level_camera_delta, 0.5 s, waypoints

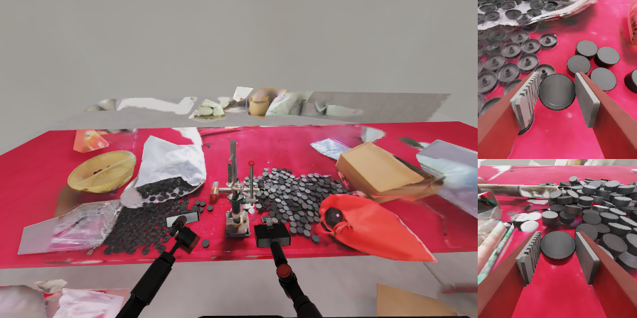R 127 736 468, -5 40 92, 100 0 6, 33. L -277 736 516, -17 67 72, 97 0 23, 33. Base. Camera 783, -1 60 80, 100 1 0

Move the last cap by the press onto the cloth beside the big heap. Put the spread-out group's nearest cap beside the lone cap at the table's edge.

R509502443499483499494 L500500500500500500493 B500500500
